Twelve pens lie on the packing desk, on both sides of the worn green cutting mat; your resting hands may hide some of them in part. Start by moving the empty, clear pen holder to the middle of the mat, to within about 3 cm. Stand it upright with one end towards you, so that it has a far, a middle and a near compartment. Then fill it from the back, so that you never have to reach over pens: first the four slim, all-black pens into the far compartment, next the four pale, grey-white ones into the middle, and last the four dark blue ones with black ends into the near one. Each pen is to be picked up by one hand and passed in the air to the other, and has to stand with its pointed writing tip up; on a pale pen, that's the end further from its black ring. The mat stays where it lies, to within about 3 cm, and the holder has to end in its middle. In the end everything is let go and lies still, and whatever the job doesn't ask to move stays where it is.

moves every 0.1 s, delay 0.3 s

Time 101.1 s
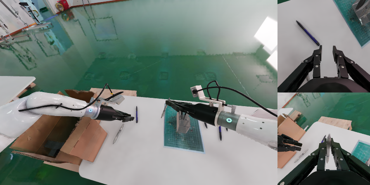C549 R524621337438543565578544545010e598569219 L472646329550582527573477435028e391554258

R521493497507498489491 L474517496493493512500
R519494499506499491491 L482512497495496509500
R516494500505500493491 L485509498496497508500
R514495499505500493491 L484510498496495509500
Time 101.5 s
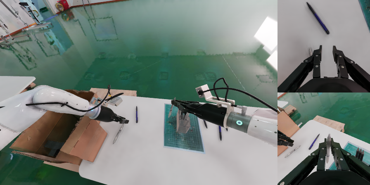C549 R532619335443546568582528550010e602566215 L461653327535591522581482444028e394552262

R515497499504500493491 L485510498496495508500
R511498499503499495491e506492496 L490507498497497506500
R509497500503499496491 L491506499498497505500
R508496501502500497491 L493505499498498505500
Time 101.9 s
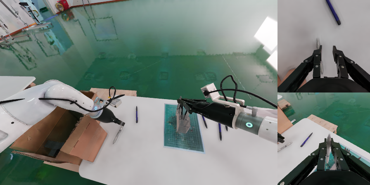C549 R539617335448546571584515552010e606564211 L454658325523596518587488451028e399552267

R507496501502500497491 L492504500498498505500
R506497501502500497491 L494503500499498504500
R506497501502500497491 L493504500499498504500
R506497500502500497491 L493504499498498504500
